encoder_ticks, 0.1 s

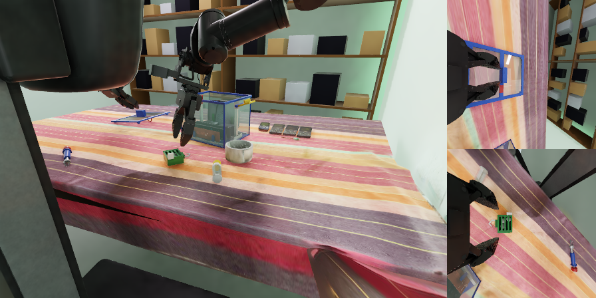R joints 100 -137 -67 -124 -9 31 52, 257 -63 62, -21 22 -95, 73 68 0, 80. L joints 100 120 66 -76 102 8 1, 601 365 77, 66 -23 -71, -20 -97 12, 34. Camera -361 -415 321, 88 28 -38, 31 -95 0
3190,491,1282,641,1948,2401,2638,80,3185,3411,2794,1179,3206,2140,2059,34

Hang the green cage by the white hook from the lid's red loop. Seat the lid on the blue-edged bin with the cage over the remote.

3193,490,1284,646,1950,2399,2634,80,3188,3417,2794,1189,3208,2139,2056,74
